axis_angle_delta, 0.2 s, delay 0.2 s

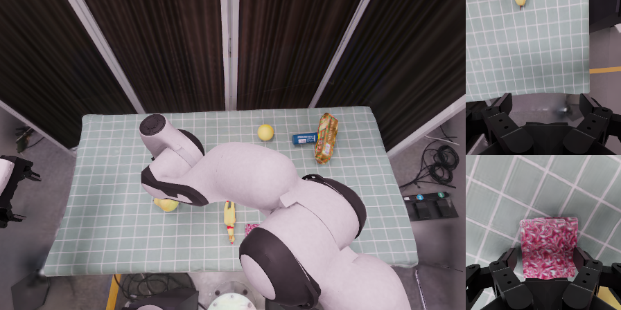R 500 228 18, -1 -1 -100, -85 -53 2, 72. L 310 498 308, 1 1 -100, -100 2 -1, 85. Camera 193 8 889, 41 3 -91, 7 -100 0

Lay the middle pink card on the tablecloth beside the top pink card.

right position: 0.2 -0.1 0.1; rotation: 0.52 -0.79 -0.33 0.6; gripper: 7.2
left position: 0.0 0.0 0.0
